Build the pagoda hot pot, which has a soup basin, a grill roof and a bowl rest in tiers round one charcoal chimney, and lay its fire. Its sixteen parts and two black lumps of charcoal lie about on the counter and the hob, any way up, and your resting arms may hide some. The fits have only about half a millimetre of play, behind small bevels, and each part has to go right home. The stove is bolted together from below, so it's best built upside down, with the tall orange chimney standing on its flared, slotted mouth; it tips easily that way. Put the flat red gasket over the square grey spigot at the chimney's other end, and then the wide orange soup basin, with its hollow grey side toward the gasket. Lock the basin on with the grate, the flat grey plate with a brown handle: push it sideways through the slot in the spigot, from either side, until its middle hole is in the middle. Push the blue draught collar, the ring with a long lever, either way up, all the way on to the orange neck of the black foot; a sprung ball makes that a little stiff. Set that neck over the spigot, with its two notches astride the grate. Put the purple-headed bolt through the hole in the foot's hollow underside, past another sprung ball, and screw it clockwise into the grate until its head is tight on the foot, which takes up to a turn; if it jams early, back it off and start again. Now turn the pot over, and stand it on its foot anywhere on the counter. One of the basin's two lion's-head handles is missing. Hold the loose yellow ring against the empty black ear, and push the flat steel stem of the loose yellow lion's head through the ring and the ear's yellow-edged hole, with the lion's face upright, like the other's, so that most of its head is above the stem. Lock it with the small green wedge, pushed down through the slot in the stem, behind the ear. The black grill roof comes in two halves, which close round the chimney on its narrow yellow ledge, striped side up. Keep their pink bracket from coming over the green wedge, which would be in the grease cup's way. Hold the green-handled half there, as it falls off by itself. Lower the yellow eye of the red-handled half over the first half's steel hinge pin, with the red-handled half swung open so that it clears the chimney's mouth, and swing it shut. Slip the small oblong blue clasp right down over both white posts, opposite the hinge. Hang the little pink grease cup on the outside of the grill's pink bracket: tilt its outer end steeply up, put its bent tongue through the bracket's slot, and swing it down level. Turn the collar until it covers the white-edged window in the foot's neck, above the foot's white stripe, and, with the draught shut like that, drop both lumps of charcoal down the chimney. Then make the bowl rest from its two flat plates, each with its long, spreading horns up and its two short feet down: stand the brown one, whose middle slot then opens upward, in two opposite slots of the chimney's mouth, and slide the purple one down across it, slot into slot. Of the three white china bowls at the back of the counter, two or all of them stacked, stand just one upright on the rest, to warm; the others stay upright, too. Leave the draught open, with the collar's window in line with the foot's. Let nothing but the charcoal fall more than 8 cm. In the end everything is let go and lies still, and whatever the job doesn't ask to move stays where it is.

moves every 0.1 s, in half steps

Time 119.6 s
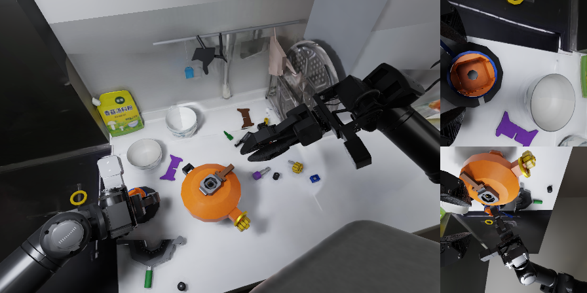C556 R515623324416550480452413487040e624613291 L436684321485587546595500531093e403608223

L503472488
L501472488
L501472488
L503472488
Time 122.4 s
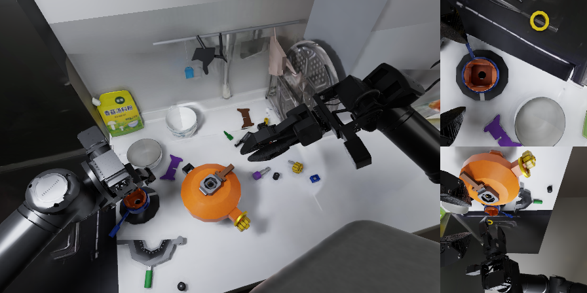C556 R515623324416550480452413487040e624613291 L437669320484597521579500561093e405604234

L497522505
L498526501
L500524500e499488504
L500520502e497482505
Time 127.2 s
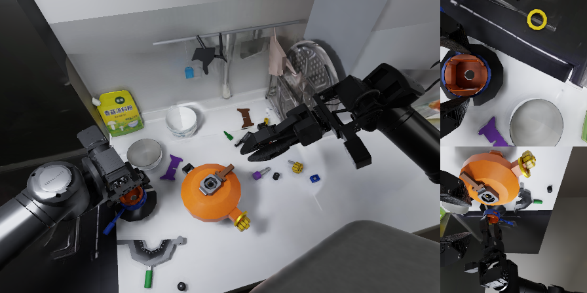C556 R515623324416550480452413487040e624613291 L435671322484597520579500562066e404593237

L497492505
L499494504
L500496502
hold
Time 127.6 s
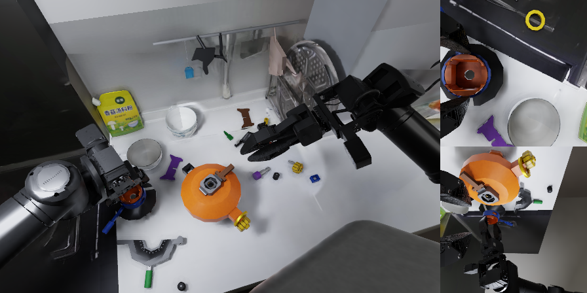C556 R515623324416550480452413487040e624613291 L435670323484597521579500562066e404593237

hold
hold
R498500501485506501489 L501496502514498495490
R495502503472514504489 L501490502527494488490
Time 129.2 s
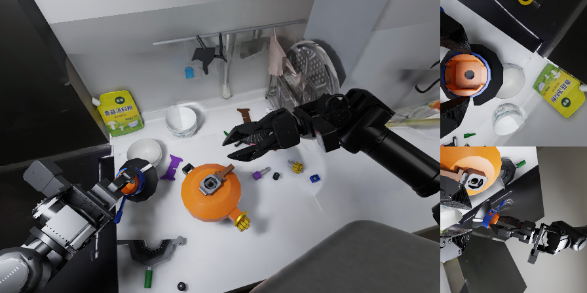C556 R503626331407530479463420547030e622619289 L438653325502572570569448551066e397590204

R477510509483504502500 L505484497514500493490
R479508510485504503500 L505486495512500493490
R477510511481506502500 L502482499516500492490
R473510510481506504500 L505480497516500492490
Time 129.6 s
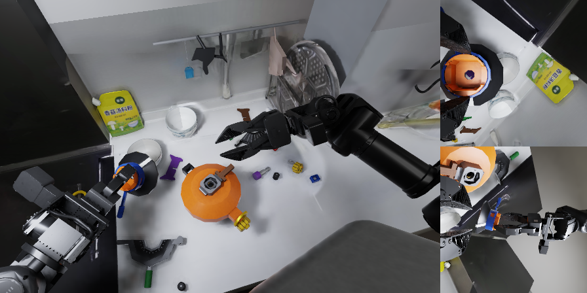C556 R499628333406526479466426558030e618622289 L439648325506563578566439544066e397589199

R475510509483504504500 L503484495514500493490
R475512511481504502500 L504482499514502491490
R475512511481504502500 L504482499514502491490
R473510508481504504500 L504482499516500492490
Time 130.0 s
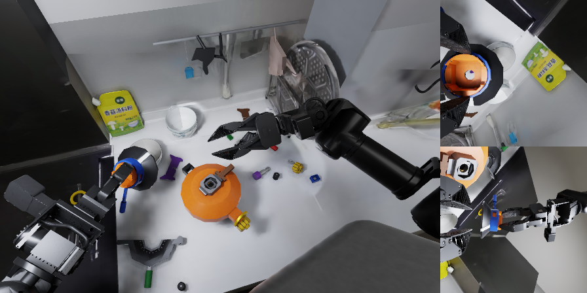C556 R494630336405521479470433568030e614624290 L439643325510553584562430536066e398588194

R475510509481504504500 L506484499514500491490
R473510508481504502500 L506486499514500491490
R471510510481502502500 L506482501517500490490
R471508508481502504500 L506484499517502490490
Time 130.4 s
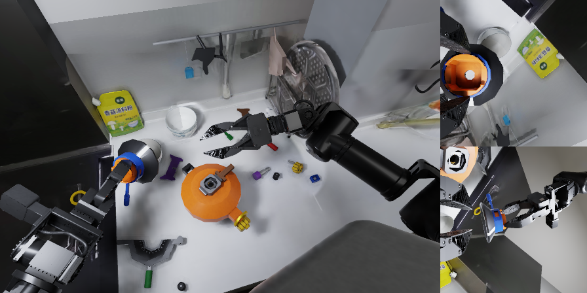C556 R489631338404516478473443577030e609626291 L441638326514541590557422526066e398588192

R475508509483504502500 L504488499514502491490
R476508507481504502500 L503488503514500491490
R474508504479502503500 L507484504514502491490
R474508504481502504500e472518497 L509486504514502491490
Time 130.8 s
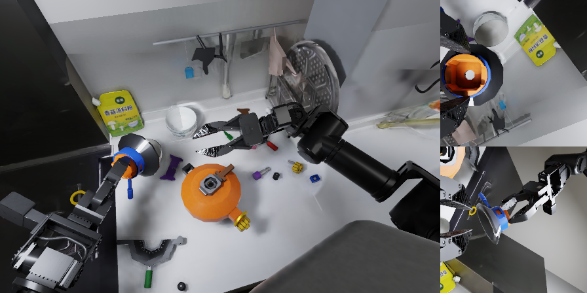C556 R484632339403512479476453585030e605628291 L442634327517529594552416517066e398588191

R477508503483502502500 L507490504512502491490
R479504501485502503500 L509494506512502491490
R481502502485502503500 L508494508512502493490
R481504502485502503500 L508498508510502492490
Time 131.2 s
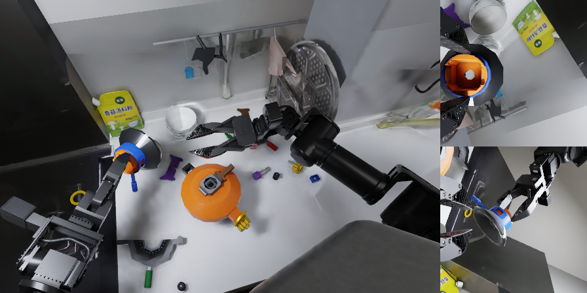C556 R480633340403508479477462590030e601630291 L443632329520519596548412508066e398589192

R483504502487500503500 L506498508510502492490
R485504501487500501500 L505498505508500494490
R485504501489502502500 L505498505507500496490
R490500500 L507500504505502497490
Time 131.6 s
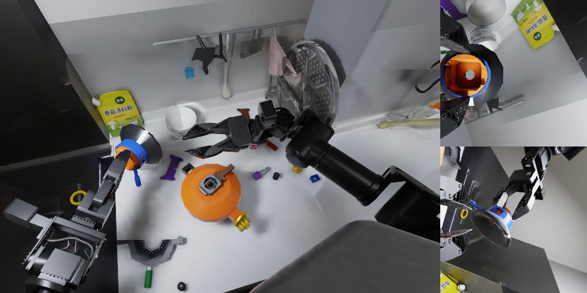C556 R477633340402505479478468592030e599631291 L444630330521513597544410502066e398590194

R490502498494500501500 L507502504503502497490
R492502498492500500500 L505502505505502495490
R490500498494500501500 L506502508505502495490
R490500498494500501500 L504504507503500497490
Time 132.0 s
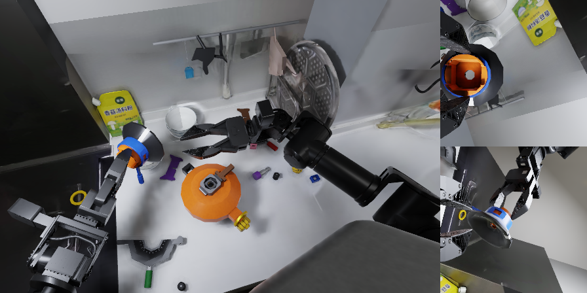C556 R476634340402504479479473594030e598632291 L445630332522509597542409499066e398591196

R490502498494500501500 L505500505505500497490
R490502498494500501500 L507500506505502495490
R490502498494500501500 L505504505
R490502500494500501500 L505504505505500497490
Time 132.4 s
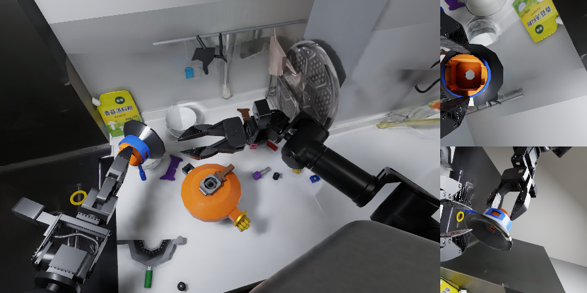C556 R474634340402503479479476595030e597632291 L446629333522506597540408496066e398592198

R490502500494500501500 L507502506505500497490
R490500498493500503500 L509504506503502497490
R490500498493502503500 L505500505505502495490
R490502498494502501500 L505500505505502495490
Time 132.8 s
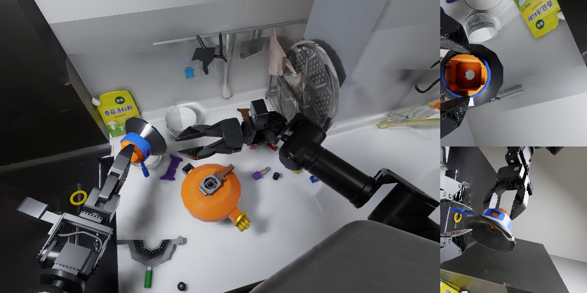C556 R473634340402501479480480596030e595632291 L447629334523502597537408493066e398593200

R491502496494500501500 L505504505
R495498497 L503504503
R498500500
hold
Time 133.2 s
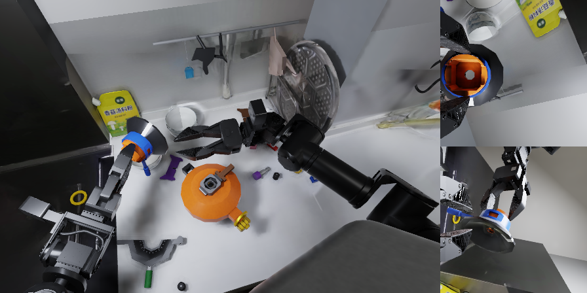C556 R472634339402500479479482596030e595633291 L447629335524501597537407492066e398594201

hold
hold
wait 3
R482502496
R469502493498500501500
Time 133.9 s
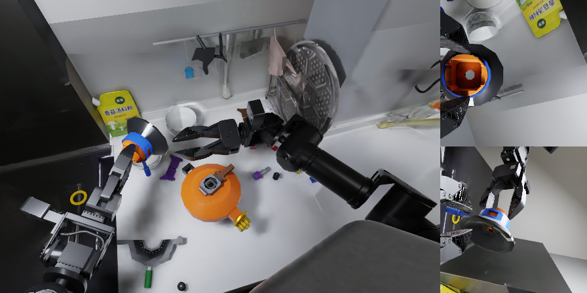C556 R470634339402499479480483596030e594633291 L447629335524501597536407492066e398594201

R473502492
R478502497
R480500499
R479498495
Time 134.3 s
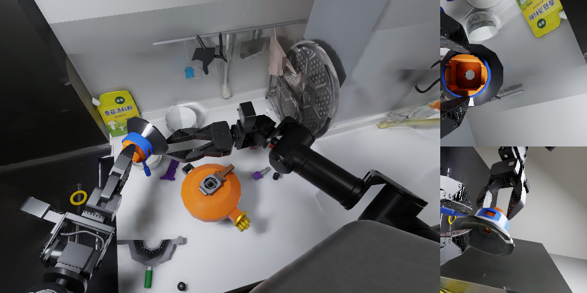C556 R465634338402499479480483596030e590633291 L447629335524501597536407492066e398594201

R482500496
R488500497
R488500499
R488500499
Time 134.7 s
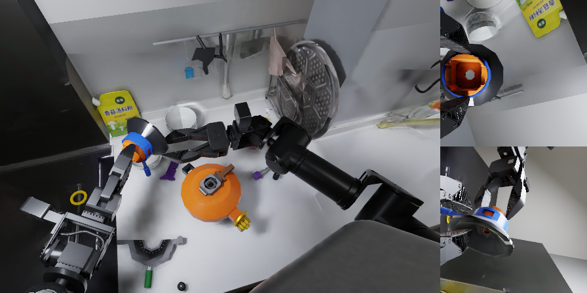C556 R463634337402499479480483596030e588633291 L447629335524501597536407492066e398594201

R486500497
R488500497
R494500499500500498470
R498500500500500498470
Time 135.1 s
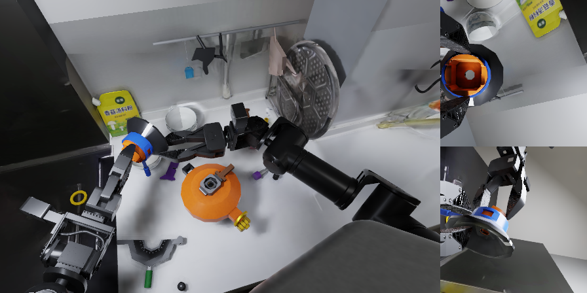C556 R461634337402499479480484597017e587633291 L447629335524501597536407492066e398594201

R500498500502500500480
R500498500502500500489
R500498500502500500489
R500498500502500500489
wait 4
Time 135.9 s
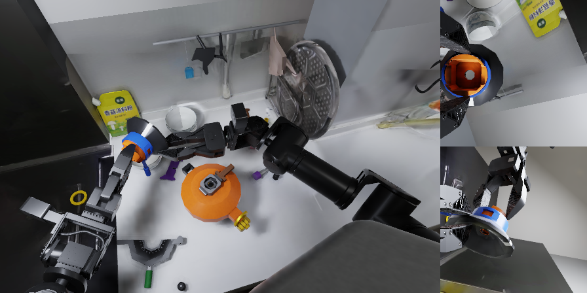C556 R461634337402499479480483596013e587633291 L447629335524501597536407492066e398594201

L500500500502500500515
L500500500502500500515
L500502500500500500513
L500502500498500500507
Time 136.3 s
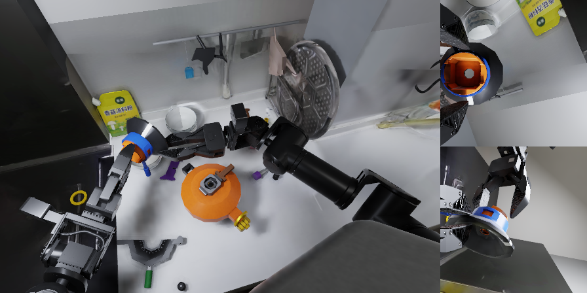C556 R461634337402499479480483596013e587633291 L448629335524500597537407491079e398594201

L498502500
hold
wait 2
L496498489
L495500478
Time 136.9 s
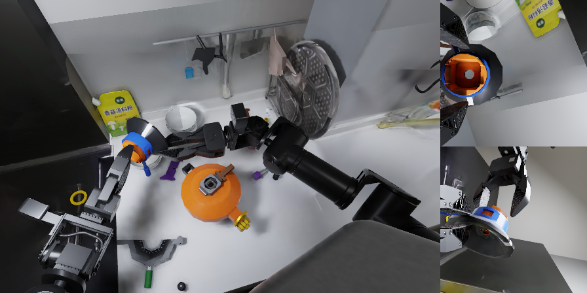C556 R461634337402499479480483596013e587633291 L447629334524500597537407491080e398594200

L497502477
L499506477
L499506477
L497506479
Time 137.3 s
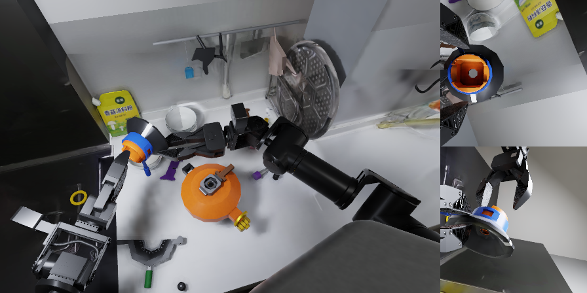C556 R461634337402499479480483596013e587633291 L446628330524500597537407491080e398592196

L499506485
L499504485
L501504486
L499506485
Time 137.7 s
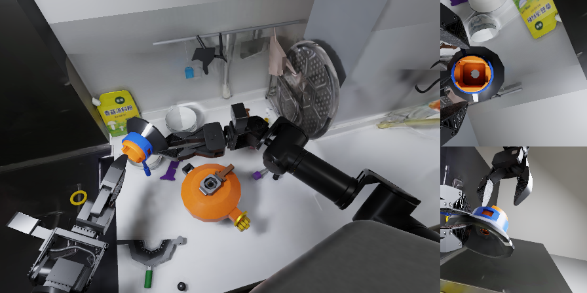C556 R461634337402499479480483596013e587633291 L445628327523500597537407491080e398591194

L501504486
L501504488
L500504490
L500506490
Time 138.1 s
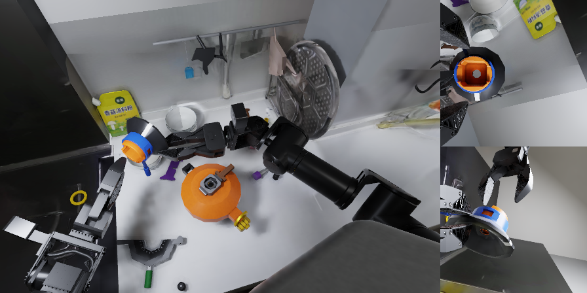C556 R461634337402499479480483596013e587633291 L445628325524500597537407491080e398590192

L501506488
L503506488
L500504490
L500504490
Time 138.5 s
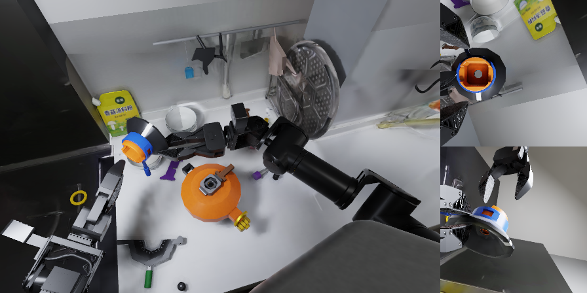C556 R461634337402499479480483596013e587633291 L444629324524500597537407491080e399590190

L500504490
L502504490
L500504490
L501504488
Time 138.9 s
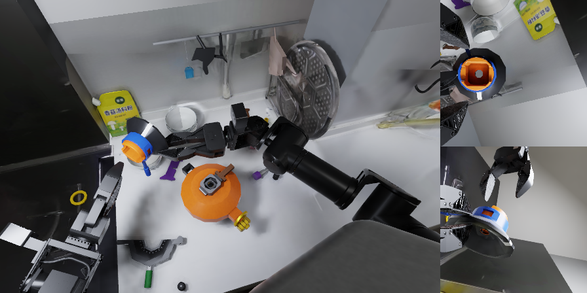C556 R461634337402499479480483596013e587633291 L444628322524500597537407491080e399589189

L502506492
L503506497
L503504497
L503504497
L503504497
L502502499
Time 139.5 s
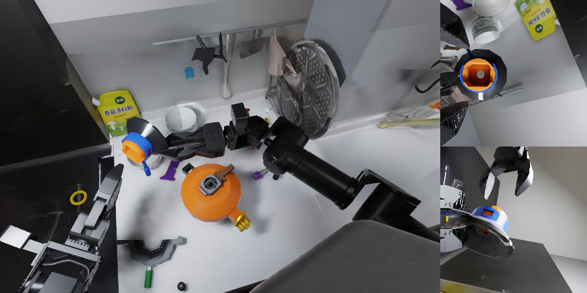C556 R461634337402499479480483596013e587633291 L444629322524500597537407491080e399589189

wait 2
L510498500502504500500e499502504
L533492501507514506500e498506508
L559488502514528511500e496512516
L583488495517540516500e497514522
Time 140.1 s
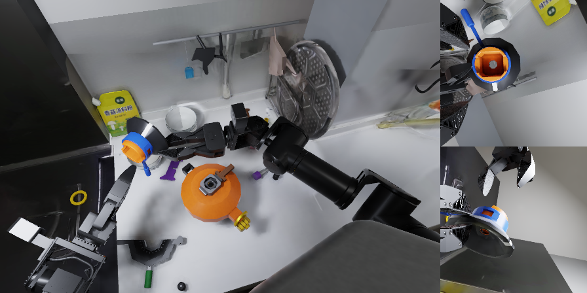C556 R461634337402499479480483596013e587633291 L454627320539496592539410479080e399590191

L594502483515550522500e496512528
L596522469512556526500e495510532
L581544460507556530500e496506536
L559562452502554535500e496500536
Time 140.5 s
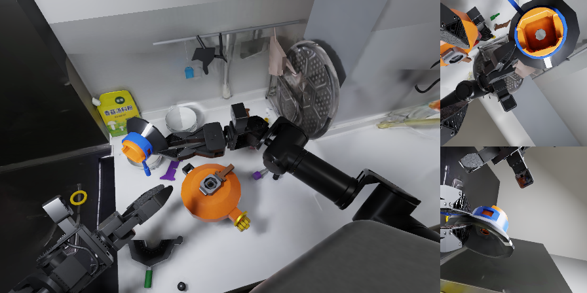C556 R461634337402499479480483596013e587633291 L474635311574502568543421456080e398591197

L531576448498550536500e496492536
L501580451492542535500e496486536
L481574459489532530500e497480532
L472556471490522524500e498482524
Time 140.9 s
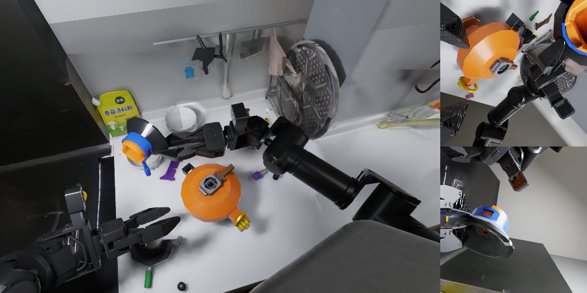C556 R461634337402499479480483596013e587633291 L475651300587524543546428448080e397590202

L477536482494512517500e499488514
L488510497499504506500e501494506
L497500503
L499498504
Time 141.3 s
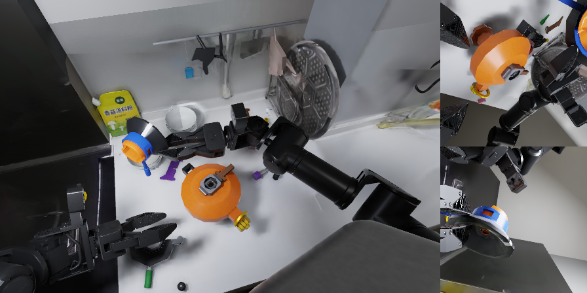C556 R461634337402499479480483596013e587633291 L473654298587529539547429448080e397589204

L499498504
L499498504
L499498504
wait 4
R501498502504502499490e502498500
R504490509516502500490e506492508
